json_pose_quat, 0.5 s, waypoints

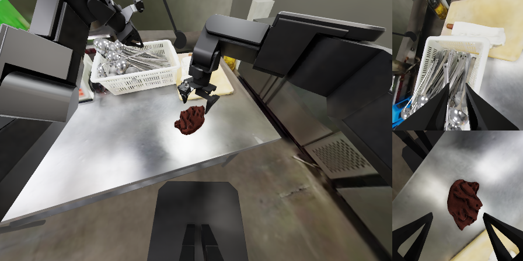R 519 27 110, -28 18 -94, 54 84 0, 99. L 761 267 226, 57 -24 -79, -77 -50 -40, 30. Base. Camera 215 24 437, 50 0 -86, 1 -100 1
{"right": {"position": [0.519, 0.027, 0.110], "rotation": [0.160, -0.277, -0.946, -0.046], "gripper": 0.099}, "left": {"position": [0.761, 0.267, 0.226], "rotation": [0.049, -0.803, 0.499, -0.322], "gripper": 0.030}, "base": [0.000, 0.000, 0.000]}

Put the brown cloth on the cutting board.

{"right": {"position": [0.532, 0.039, 0.058], "rotation": [0.160, -0.301, -0.938, -0.054]}}
